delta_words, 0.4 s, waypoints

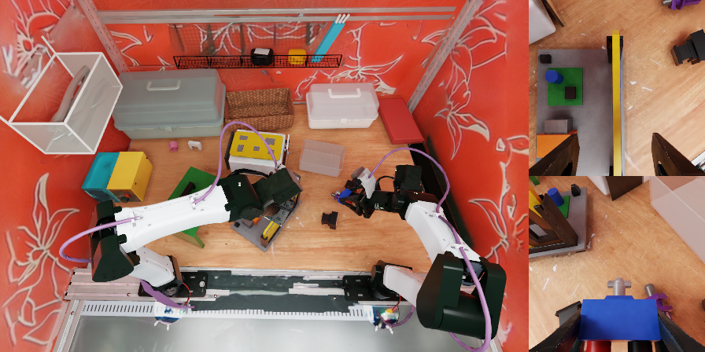R 243 748 366, -66 61 43, 64 16 75, 44. L 30 672 305, 32 87 38, 81 -4 -58, 47. Camera 845, -2 86 51, 100 2 0

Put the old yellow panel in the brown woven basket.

R right 92 up 26 away 102 tipaway 12 ccw 6 tipleft 2 close 44 L left 11 down 13 near 12 tipaway 1 tipleft 2 open 1
